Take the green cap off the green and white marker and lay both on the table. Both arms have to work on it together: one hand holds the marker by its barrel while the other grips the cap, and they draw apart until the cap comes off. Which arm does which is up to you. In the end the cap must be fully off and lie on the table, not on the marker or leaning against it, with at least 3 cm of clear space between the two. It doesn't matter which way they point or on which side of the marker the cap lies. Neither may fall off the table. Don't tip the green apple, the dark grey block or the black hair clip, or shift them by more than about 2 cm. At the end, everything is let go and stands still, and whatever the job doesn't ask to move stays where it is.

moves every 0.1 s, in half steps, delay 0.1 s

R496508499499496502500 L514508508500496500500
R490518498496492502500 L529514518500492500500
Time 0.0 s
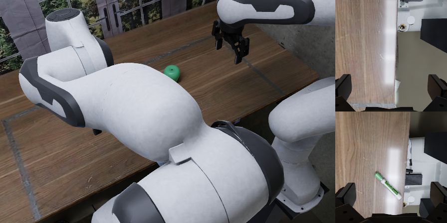C550 R551678462503600499557497418085e617590367 L450678392500600495554496416085e514590296

R475544497490482508490 L571536542503480500490
R461572492482474512490 L612558566504470498490
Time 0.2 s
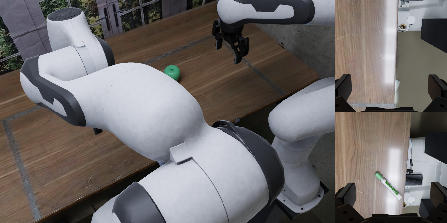C550 R551678463503600499559498419084e617590367 L451678393500600495556496417084e514590296

R451596490477468516483 L640580579505464496483
R448610491474466513492 L649592580505462496492
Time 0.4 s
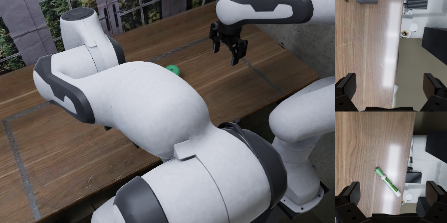C550 R548681462500600497564498423075e617589369 L459681398500600498562498421075e514590297

R448614491474464513485 L648596579503462495486
R449614493474464513492 L643598578502460494493
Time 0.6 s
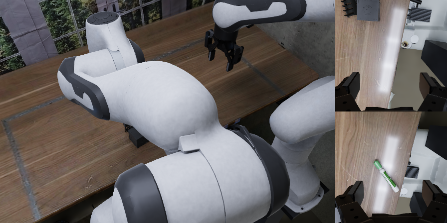C550 R545688462496600491571496430067e615587375 L470687405500600500569500427067e514590298

R451612493474464513485 L639598580502460494486
R453610494475464514492 L641602581502460494492
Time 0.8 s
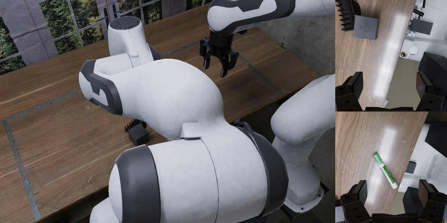C550 R541696461494599485577495437059e611585383 L481692410499600502575502434060e513588301

R455608495475464514485 L641606581501460491485
R455606498475464514492 L642608582500460490492
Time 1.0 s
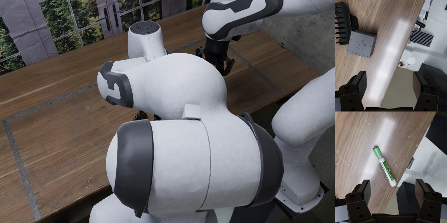C550 R539703460491597479583495445052e607583390 L490699416498600504581504442052e512587307

R457606502476464513488 L641610584501458488488
R459608506476464513495 L643614585502458487495
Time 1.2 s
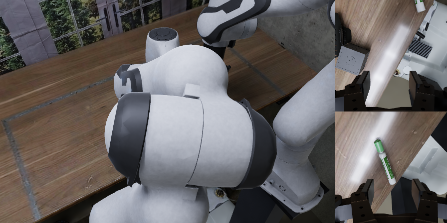C550 R536710459489595472588496453044e601583397 L500706421498600506587505450044e511585315

R465604508478468511500 L628616579499462487500
R471600509479470510500 L610618572498466489500
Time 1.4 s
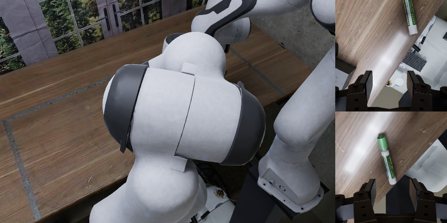C550 R533717458488593466592498461040e595583404 L510713427498600508591505459040e508584326

R478588511483474507500 L584610561498470489500
R483576510485478507500 L565602550498474486500
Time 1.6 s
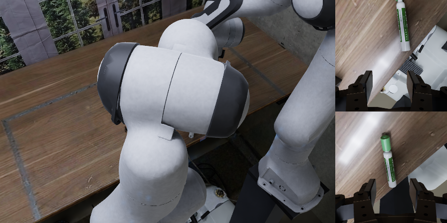C550 R532723458488591461595498469039e588584410 L518720431497600509594506467040e504584337

R487556508489484505500 L545582534498480486500
R489540505492488504500 L526564523496486488500
